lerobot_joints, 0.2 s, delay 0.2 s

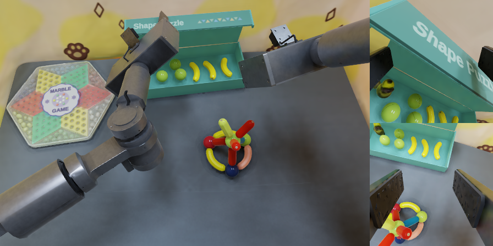R joints 146 -87 -104 -88 21 109 0, 601 -188 225, 50 20 -85, 37 -93 0, 52. L joints 45 112 -35 -46 38 56 -117, 742 49 171, 93 0 -37, 25 -75 62, 93. Camera 285 -43 647, 41 1 -91, 1 -100 -1
{"right_j1.pos": 146.0, "right_j2.pos": -87.3, "right_j3.pos": -104.1, "right_j4.pos": -88.0, "right_j5.pos": 20.6, "right_j6.pos": 109.0, "right_j7.pos": 0.4, "right_grip.pos": 56, "left_j1.pos": 44.8, "left_j2.pos": 111.5, "left_j3.pos": -34.8, "left_j4.pos": -45.6, "left_j5.pos": 38.2, "left_j6.pos": 56.0, "left_j7.pos": -117.3, "left_grip.pos": 99}

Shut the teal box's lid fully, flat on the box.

{"right_j1.pos": 145.8, "right_j2.pos": -87.6, "right_j3.pos": -104.4, "right_j4.pos": -87.9, "right_j5.pos": 20.6, "right_j6.pos": 108.9, "right_j7.pos": 0.4, "right_grip.pos": 56, "left_j1.pos": 46.5, "left_j2.pos": 111.2, "left_j3.pos": -34.0, "left_j4.pos": -47.2, "left_j5.pos": 39.8, "left_j6.pos": 56.7, "left_j7.pos": -118.0, "left_grip.pos": 100}
